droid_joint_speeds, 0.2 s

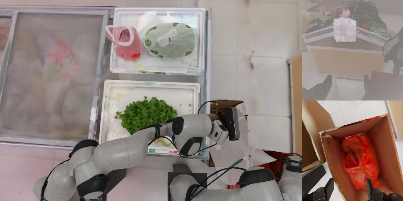R joints -63 31 -19 -123 19 151 -74, 65 -855 16, 0 1 -100, -40 -92 -1, 62. L joints -40 43 -38 -80 -18 173 46, 349 -542 382, 6 -88 -47, -100 -7 0, 63. Camera 288 -206 1403, 16 8 -98, 1 -100 -8

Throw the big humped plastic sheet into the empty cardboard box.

[0.00, 0.00, 0.00, 0.00, 0.00, 0.00, 0.00, 0.30, -0.16, 0.52, 0.00, 0.23, 0.04, 0.26, 0.20, 0.75]
